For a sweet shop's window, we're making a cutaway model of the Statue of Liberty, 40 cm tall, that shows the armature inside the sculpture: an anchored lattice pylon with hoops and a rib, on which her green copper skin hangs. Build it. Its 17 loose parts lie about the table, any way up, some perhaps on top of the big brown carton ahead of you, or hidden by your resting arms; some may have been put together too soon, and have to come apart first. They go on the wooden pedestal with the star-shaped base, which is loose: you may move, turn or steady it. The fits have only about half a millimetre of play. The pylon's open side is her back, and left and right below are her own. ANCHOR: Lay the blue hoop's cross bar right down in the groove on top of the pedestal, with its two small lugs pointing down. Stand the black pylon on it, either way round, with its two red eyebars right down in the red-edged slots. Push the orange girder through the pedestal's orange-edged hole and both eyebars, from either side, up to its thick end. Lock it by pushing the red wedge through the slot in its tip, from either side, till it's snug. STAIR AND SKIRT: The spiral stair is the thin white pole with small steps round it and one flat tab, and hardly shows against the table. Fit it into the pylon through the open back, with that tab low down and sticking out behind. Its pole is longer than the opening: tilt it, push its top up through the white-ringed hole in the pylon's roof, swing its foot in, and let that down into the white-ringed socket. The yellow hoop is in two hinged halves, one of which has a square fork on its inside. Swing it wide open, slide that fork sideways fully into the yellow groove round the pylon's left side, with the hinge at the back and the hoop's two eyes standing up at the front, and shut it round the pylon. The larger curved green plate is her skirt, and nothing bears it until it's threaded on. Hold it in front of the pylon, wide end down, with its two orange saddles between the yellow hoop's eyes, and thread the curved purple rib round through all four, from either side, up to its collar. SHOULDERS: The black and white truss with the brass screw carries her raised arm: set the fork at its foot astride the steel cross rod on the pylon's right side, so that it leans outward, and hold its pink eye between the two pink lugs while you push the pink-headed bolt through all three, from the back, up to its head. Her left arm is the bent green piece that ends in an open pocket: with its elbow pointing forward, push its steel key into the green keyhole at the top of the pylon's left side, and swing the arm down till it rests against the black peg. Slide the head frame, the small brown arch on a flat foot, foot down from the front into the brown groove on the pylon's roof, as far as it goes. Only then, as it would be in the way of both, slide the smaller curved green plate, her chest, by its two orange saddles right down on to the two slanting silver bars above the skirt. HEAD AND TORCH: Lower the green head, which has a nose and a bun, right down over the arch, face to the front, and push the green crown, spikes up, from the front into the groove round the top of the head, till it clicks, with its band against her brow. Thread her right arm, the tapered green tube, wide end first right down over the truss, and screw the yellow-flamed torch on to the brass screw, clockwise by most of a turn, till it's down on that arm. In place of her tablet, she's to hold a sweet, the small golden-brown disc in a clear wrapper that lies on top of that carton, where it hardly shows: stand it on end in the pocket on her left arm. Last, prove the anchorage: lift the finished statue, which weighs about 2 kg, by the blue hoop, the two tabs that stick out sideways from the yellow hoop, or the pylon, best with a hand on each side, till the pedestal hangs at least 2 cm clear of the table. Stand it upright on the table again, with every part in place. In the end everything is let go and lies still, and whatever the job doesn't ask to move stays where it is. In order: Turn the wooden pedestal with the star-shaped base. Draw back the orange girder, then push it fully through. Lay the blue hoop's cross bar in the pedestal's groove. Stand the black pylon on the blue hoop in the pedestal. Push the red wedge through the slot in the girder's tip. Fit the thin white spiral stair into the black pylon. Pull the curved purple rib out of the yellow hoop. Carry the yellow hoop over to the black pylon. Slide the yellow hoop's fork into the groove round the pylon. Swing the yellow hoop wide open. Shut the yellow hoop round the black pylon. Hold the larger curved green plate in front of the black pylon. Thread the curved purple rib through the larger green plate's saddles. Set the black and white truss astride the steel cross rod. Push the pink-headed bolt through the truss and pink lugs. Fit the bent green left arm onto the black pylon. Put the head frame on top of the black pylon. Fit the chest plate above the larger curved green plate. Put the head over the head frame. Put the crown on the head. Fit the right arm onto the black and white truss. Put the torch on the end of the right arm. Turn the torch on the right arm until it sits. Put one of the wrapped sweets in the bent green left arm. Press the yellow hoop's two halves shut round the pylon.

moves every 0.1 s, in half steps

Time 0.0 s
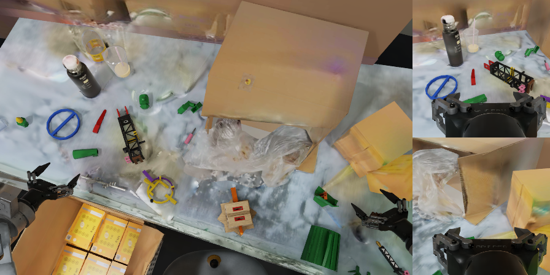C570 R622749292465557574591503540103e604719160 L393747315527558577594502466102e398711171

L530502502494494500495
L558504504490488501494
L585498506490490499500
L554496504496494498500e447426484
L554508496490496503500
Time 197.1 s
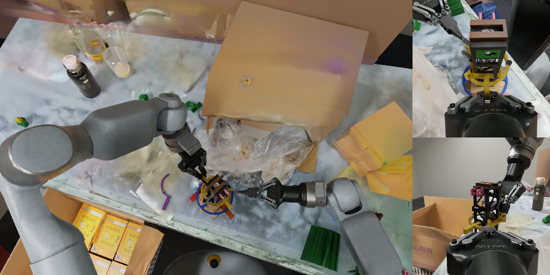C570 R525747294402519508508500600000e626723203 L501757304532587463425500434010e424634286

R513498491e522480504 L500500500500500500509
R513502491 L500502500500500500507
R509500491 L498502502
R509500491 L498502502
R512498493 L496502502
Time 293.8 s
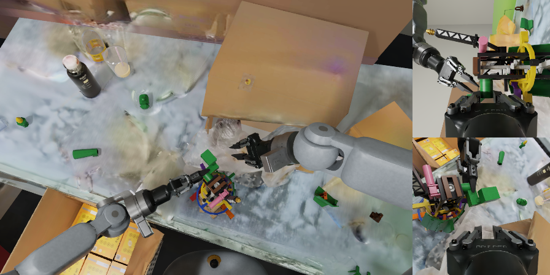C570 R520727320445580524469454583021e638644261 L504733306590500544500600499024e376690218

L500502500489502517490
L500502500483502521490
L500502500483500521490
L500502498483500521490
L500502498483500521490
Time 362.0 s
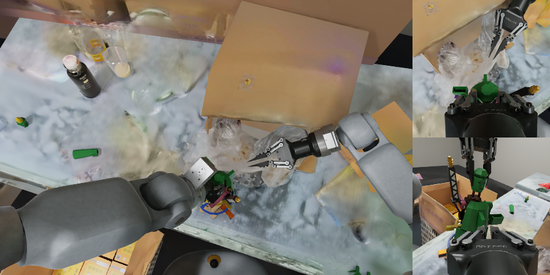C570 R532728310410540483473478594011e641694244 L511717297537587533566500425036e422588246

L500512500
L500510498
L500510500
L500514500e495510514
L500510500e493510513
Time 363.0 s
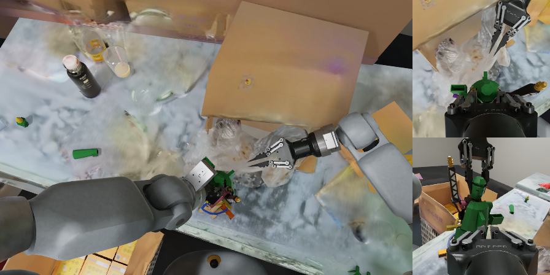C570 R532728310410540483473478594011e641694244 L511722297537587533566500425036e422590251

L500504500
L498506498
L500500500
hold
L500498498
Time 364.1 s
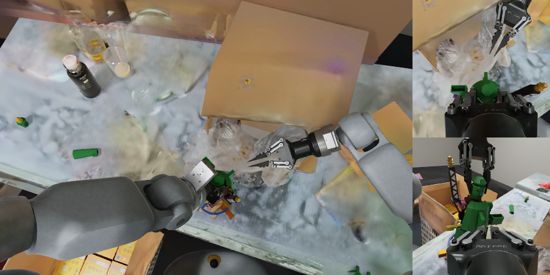C570 R532728310410540483473478594011e641694244 L511722297537587533567500425043e422590250

hold
hold
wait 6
L489474491
L478448479
L476436476
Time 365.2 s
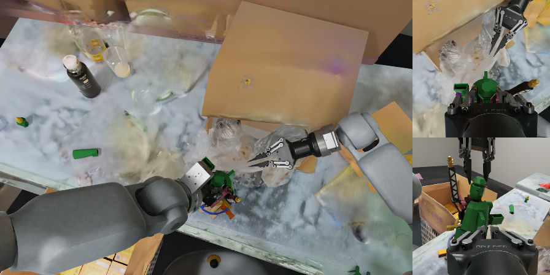C570 R532728310410540483473478594011e641693243 L508715295536587534566501425044e418589243

L485460483
R523510482503496492518e517472489 L501462488501506492500
R546520465509494485518e528458474 L513454485499510484500
R557524460511492483513 L517446489499510480500
R555524456509492483500 L522452492501512480480
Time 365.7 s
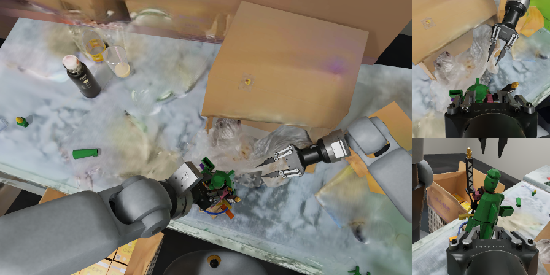C570 R541731304415549482467475591028e645687238 L510703291548582531560494420041e405592232

R555526456509492481500 L526456498501512480480e468518476
R555528454509490481500 L528460498500512478486e477514482
R553526454509490483500 L528460500502512478500
R555526456509492483500 L528466498501514480500
R557526456509492483500 L528468498499514480500
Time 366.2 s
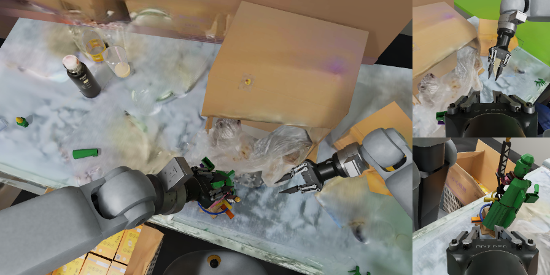C570 R555738293425564481456474586028e650678229 L517693290566571524547485413025e398598230

R555526454509492481500 L528472500499514480500
R555528454509492481500 L530474498501516480500
R553526454509492483500 L530476498501516480500
R555526454509492483500 L528480498501518482500
R555526454509492483500 L528486500503518484500
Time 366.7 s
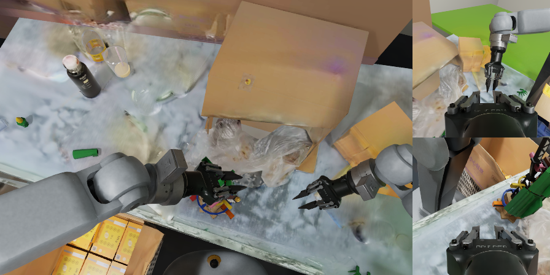C570 R569745283438576483446474580028e653666218 L525687288580559513530480407025e394604236

R555526454509492483500 L528486500503518484500
R555526454507492481500 L526490498501518484500
R555524454507492481500 L526492500501518484500
R553524454509490483500 L526494500501520486500
R555526452509490483500 L526498500503520486500
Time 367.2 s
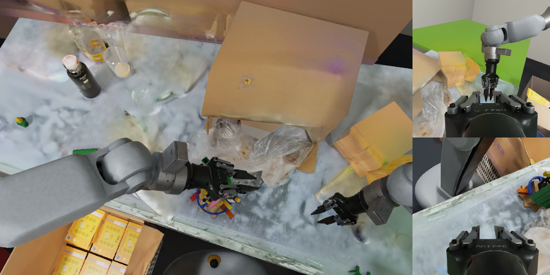C570 R584751273452587486436476573028e654652208 L532685287588547499509480403025e396608246

R553526450507492483500 L526500502503520486500
R553524452507492483500 L526502498501520488500
R555524452507492483500 L526502502503520488500
R555524452507492483500 L524504500503522488500
R553524450509492483500 L524506502503522490500
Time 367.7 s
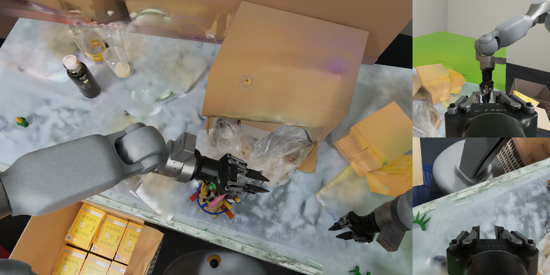C570 R599758262467594491427481566028e650639199 L539686285591537482487483402025e402613259

R553524450509492483500e478438477 L524508504505522490500
R553524450507494483500e479440483 L526510502505522490500
R555526450507494481500 L524512502503520490500
R553524450507492483500 L524516502503522490500
R551524450507492483500 L524520502503522492500
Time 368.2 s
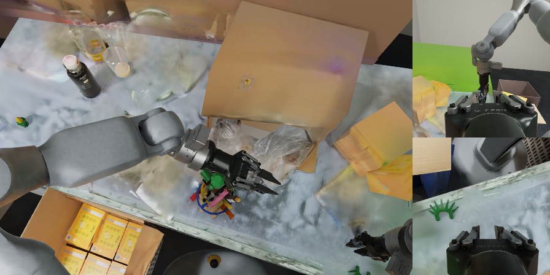C570 R613764252483598498420487559028e645626194 L545689284588530464466489407025e412619272

R553524454507494483500 L524520504505522492500
R551524454507494483500e482462499 L524522504505522492500
R553524452507494483500e482462505 L524526504506522494500
R552524448507492483500 L524528502506522494500
R551524450507494485500 L524528504506522494500
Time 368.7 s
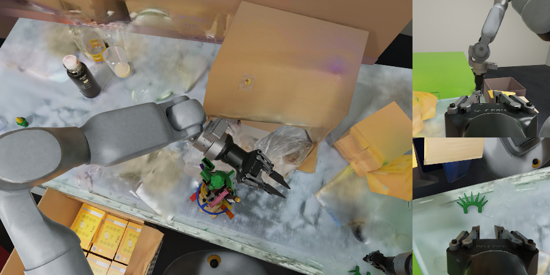C570 R627770242498600506415495552028e641618192 L551696283580526447446496416025e424627283

R545522455505494488500 L520528505506518494500
R539518463505496488500 L519522507504514496500
R534514470503498490500 L514518505504512498500
R522510476502498494500 L510512505504510498500
R511506489e501494512 L510512503502510496500e513536515
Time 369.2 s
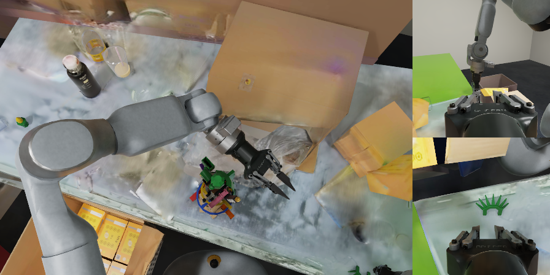C570 R635774235506599510413500549028e640616193 L555700283574526438435501424025e434633289

R504502496e501496512 L512516501502510496500e513544517
L512516501502510498500
L510510503502508498500
L508508503502506498500
L506510502502506498500e505534508
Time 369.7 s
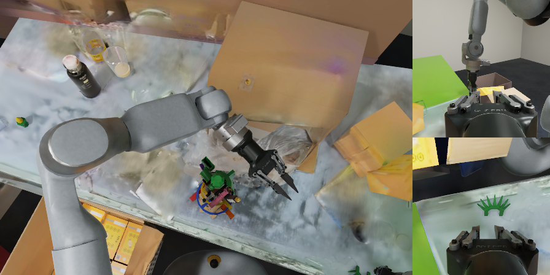C570 R635774234506599510413501549028e640616194 L557704282569526432429504429025e438640292

L506508502502506498500e503538508
L506506502500506498500
L506506504
L504504502
Le496514502
